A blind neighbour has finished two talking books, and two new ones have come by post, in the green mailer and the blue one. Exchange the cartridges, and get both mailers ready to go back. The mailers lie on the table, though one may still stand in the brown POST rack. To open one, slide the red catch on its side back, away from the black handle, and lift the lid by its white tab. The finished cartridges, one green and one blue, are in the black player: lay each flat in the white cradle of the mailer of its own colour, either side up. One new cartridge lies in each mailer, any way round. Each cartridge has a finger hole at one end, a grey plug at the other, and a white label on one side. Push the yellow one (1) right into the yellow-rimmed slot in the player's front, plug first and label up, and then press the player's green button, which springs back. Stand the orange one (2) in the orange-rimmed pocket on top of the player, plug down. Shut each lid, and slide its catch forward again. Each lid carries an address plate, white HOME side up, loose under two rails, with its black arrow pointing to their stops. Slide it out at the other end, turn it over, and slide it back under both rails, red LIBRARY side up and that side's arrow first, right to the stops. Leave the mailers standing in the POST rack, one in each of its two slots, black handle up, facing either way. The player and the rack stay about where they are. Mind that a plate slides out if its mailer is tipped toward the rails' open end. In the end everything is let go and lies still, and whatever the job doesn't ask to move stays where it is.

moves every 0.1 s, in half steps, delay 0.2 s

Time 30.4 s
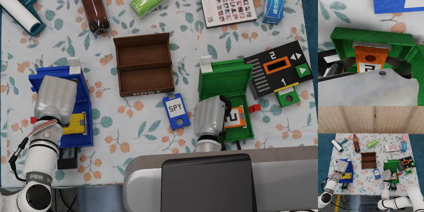C578 R542764293545589500481509598054e568695251 L445734298498600500512500599079e403645243

R500446504
R504460504502500502490
R505472507504500504490
R525474514510504517490
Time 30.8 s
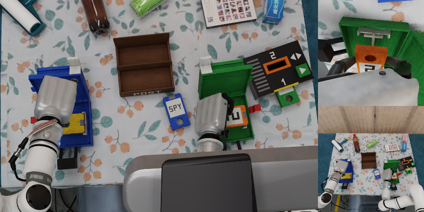C578 R542755293545589500481509598054e571691254 L445734298498600500512500599079e403645243

R544472524515508530490
R560472528517510530490
R557474530517508530490
R556474527517508532490
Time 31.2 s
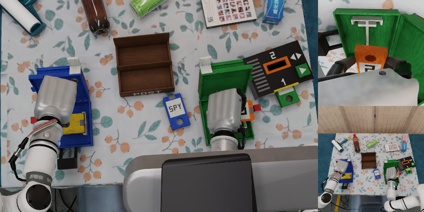C578 R547749297530595506485498599054e580687253 L445734298498600500512500599079e403645243

R556474527517508532490
R556474527517508530490
R556474527517508528490
R558474528517508528490
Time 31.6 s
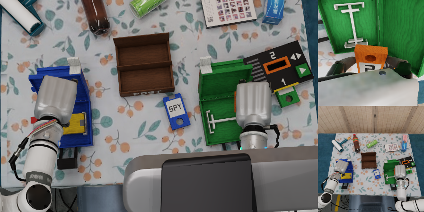C578 R558744303505598518494483598054e596681247 L445734298498600500512500599079e403645243

R560476528517508530490
R560476528517508530490
R558474528517508528490
R554474527517510528490
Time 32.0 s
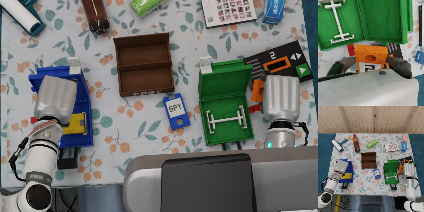C578 R570739309480593532508469595054e606676238 L445734298498600500512500599079e403645243

R548478525516512526490
R531486515509508515490
R521488514506512517490
R520484518510518525490
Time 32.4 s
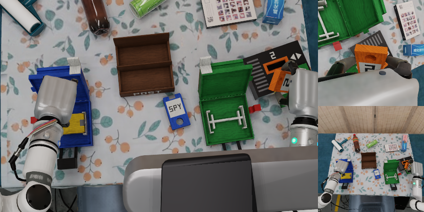C578 R578735313467584542520463591054e610675233 L445734298498600500512500599079e403645243

R517490512507514515490
R511492509505516515490
R509490513506522525490
R507490513506528527490
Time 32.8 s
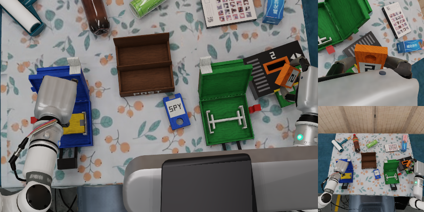C578 R581733316461578549533462586054e610677232 L445734298498600500512500599079e403645243

R501492510502530526490
R493492509502530526490
R491490509502530526490
R491492509502532526490
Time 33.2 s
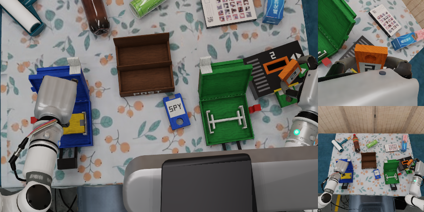C578 R583731318459569559556468576054e606683232 L445734298498600500512500599079e403645243

R491492509502532524490
R491494509502530524490
R493494509502530524490
R495496506501518514490
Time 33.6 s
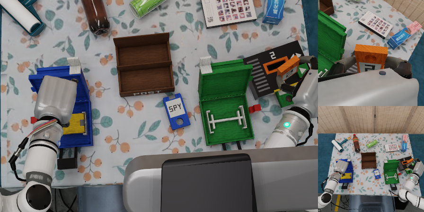C578 R582730319461561569577480561054e599690236 L445734298498600500512500599079e403645243

R496498502502504504490
hold
hold
hold
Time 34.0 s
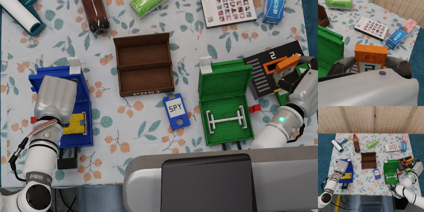C578 R581729320463557573584486553054e594693238 L445734298498600500512500599079e403646244

hold
R508516519503508508490 L501528492499496510500
R517534536509514515490 L500558484500494520500
R509528529507510513490 L504554482498496516500
R507528529505510513490 L502552484498496516500
R511534537509512515490 L499560486500494522500
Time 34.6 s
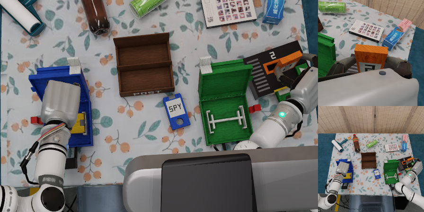C578 R583733324465552578588490547054e591695238 L445740297490599500510501599079e408654248

R507530527505508511490 L504552482498494516500
R501524510 L504550484498494516500
R497524506 L498560484500494522500
R498520504e493496511 L504550480498496516500
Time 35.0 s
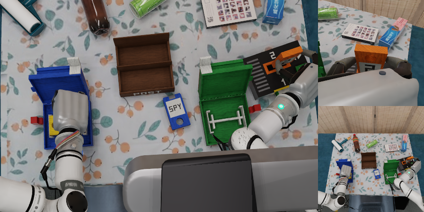C578 R585739330466546582591495541054e587697240 L445750294477597499506502600079e416666251

R496520502e495494512 L503522490499498506500
R498522502
R498524500
R496522502
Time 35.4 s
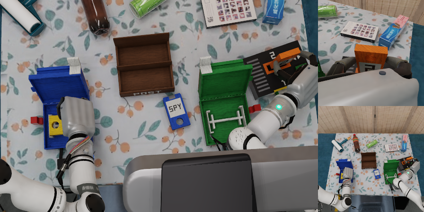C578 R586744330466546582591495540054e585697240 L445758292469595498503503600080e423675252

R498524502
R496530502
R498534500e483502510
R498536500e481500512
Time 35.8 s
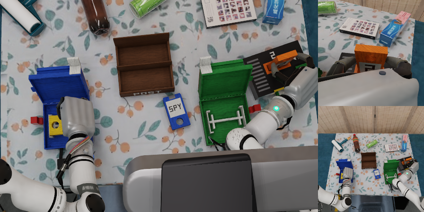C578 R585749330466546582591495541054e583699240 L445758292469595498503503600080e423675252

R498522500500500500533
R498508500500500500533
R498500502500500500522
R498498502500500500506
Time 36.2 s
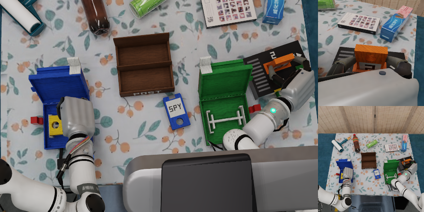C578 R585754330466545582591495540063e580699242 L445758292469595498503503600080e423675252

hold
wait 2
R510486477
R521474452
R524480454494502497500
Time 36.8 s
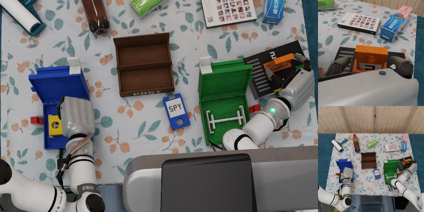C578 R585754329466545582591495541075e581699241 L445758292469595498503503600080e423675252

R515492471488500495500
R508504481477500492505
R512512477467502489505
R508508483467502489500e505472531
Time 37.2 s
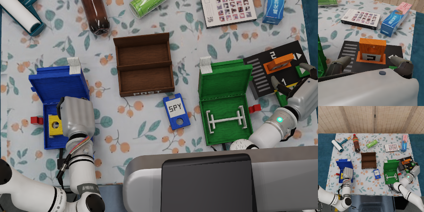C578 R588751322467553578591496541076e587697239 L445758292469595498503503600080e423675252

R506508482465500489500e501472532
R506510482465500489500
R508510483467502489500
R508510483465500489500
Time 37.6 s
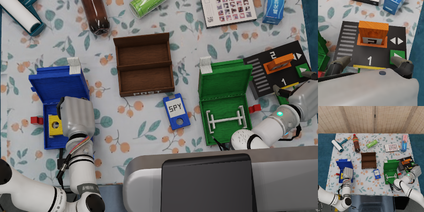C578 R590754317473574561591498542077e588693244 L445758292469595498503503600080e423675252

R508510483465502489500
R507504493483502492500
R505504492484502495500
R507508487477500492500
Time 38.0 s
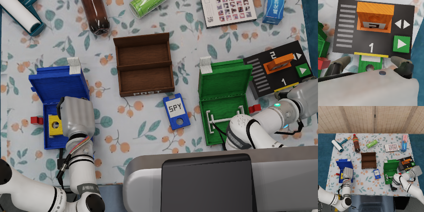C578 R591757313480589541591501542077e585689249 L445758292469595498503503600080e423675252

R505506490479500492500
R502502496490502495500
R502504496490502495500
R503508490482500494500
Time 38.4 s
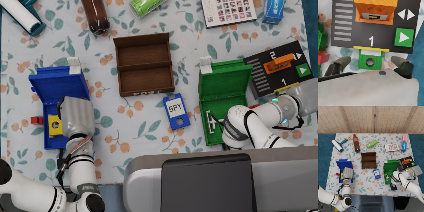C578 R592758311485595528591502542077e582688252 L445758292469595498503503600080e423675252

R503508490480500494500
R501506492484500495500
R500504496492500497500
R498502500
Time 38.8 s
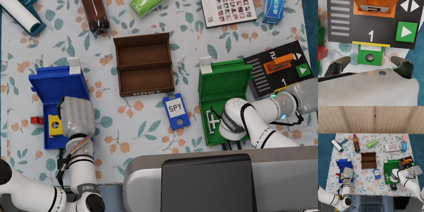C578 R593759309490598517591503541077e579687254 L445758292469595498503503600080e423675252

hold
hold
hold
hold
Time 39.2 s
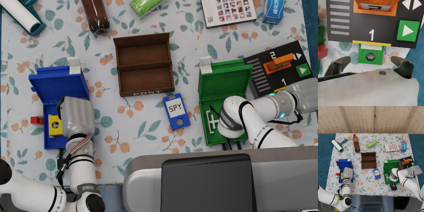C578 R593759309490598515591503541077e578687255 L445758292469595498503503600080e423675252

R498516502 L494514499
R498530504 L490528499
R495532506 L488534497
R497526506 L490530497
R498522504 L492524497
R500512502502500500460 L496514496498500500460
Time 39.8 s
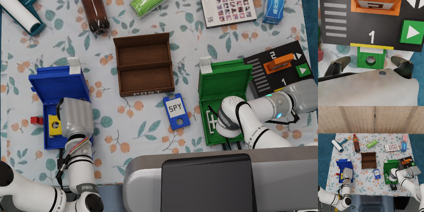C578 R592765310490598514591503541077e575689254 L443763292469595498503503600080e423677251

R500502502502500500460 L498504498500500500460
R502498502500500500460 L500502498500500500460
R502498500500500500460 L498502498500500500460
R502498500500500500460 L498502498500500498460
